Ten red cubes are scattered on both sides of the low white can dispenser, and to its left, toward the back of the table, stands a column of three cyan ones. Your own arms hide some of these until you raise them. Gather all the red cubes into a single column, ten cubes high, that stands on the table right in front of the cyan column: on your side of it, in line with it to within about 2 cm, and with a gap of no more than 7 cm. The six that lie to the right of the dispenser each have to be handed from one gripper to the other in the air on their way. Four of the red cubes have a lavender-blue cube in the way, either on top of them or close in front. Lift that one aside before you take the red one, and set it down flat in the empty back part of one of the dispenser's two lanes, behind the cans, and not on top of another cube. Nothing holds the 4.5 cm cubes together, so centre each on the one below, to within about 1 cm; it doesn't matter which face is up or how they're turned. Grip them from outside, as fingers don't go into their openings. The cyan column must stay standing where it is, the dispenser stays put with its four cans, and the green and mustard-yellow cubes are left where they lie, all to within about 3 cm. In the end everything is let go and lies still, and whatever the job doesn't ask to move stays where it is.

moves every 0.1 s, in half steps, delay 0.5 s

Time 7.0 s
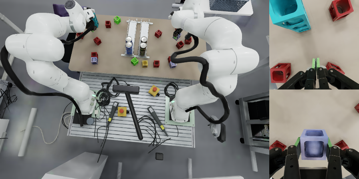C574 R588733432500600501565500576045e598626319 L413745451509596525596499471008e397627332

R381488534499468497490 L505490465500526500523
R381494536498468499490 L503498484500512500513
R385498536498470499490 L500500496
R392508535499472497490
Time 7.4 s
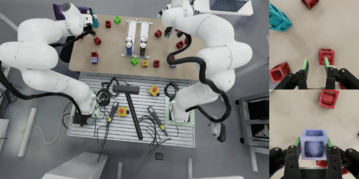C574 R567732436499600501549500587045e594628325 L415742438516597520578500437047e393626322

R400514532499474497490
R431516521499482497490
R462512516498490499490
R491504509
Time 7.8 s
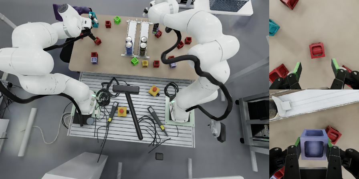C574 R542730443499600500527500596045e588633335 L416741432520596517566500425074e390626316

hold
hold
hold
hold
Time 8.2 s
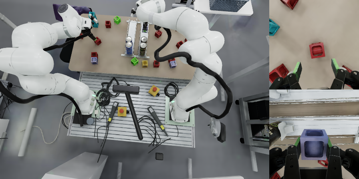C574 R523733447500600500511500599045e582641345 L416741432520596517566500425074e389626316

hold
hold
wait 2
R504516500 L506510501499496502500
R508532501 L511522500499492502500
